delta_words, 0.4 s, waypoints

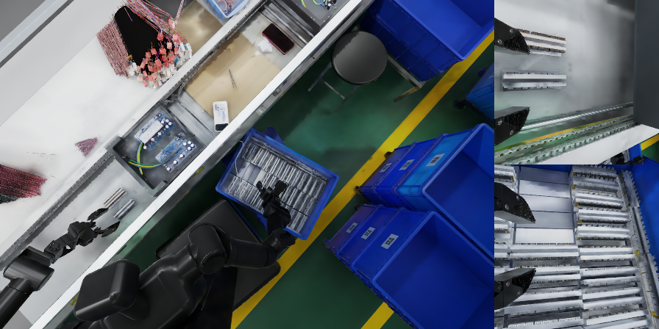R 100 1524 11, -12 88 45, 82 34 -46, 36. L -597 1127 -130, 45 77 44, 71 -1 -71, 41. Camera 1828, 0 100 9, 100 0 0

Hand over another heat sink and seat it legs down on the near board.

R left 1 down 10 tipaway 0 open 1 L down 1 tipaway 0 open 1
